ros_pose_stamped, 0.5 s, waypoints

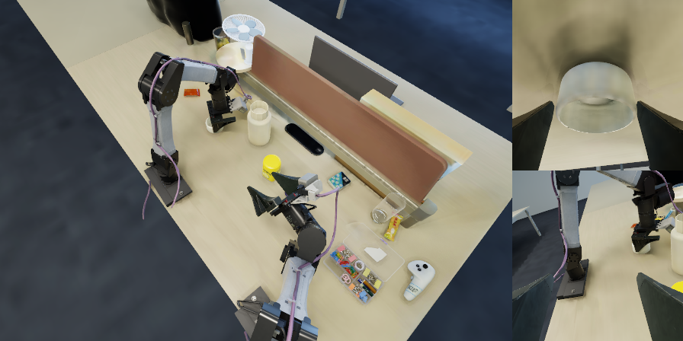R 182 -35 285, 3 96 26, 96 5 -28, 86. L 283 429 31, -1 0 -100, -40 -92 0, 87. Camera -23 -273 877, 30 41 -86, 79 -61 -1
right_pose: {position: {x: 0.1818, y: -0.0354, z: 0.2845}, orientation: {x: -0.492, y: -0.356, z: -0.483, w: 0.631}}
right_gripper: {position: 0.0864}
left_pose: {position: {x: 0.2827, y: 0.4290, z: 0.0311}, orientation: {x: 0.979, y: -0.206, z: -0.004, w: 0.002}}
left_gripper: {position: 0.0865}

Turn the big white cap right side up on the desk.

right_pose: {position: {x: 0.1817, y: -0.0354, z: 0.2844}, orientation: {x: -0.492, y: -0.356, z: -0.483, w: 0.631}}
right_gripper: {position: 0.0868}
left_pose: {position: {x: 0.2829, y: 0.4281, z: 0.0295}, orientation: {x: 0.979, y: -0.206, z: -0.006, w: 0.003}}
left_gripper: {position: 0.0461}
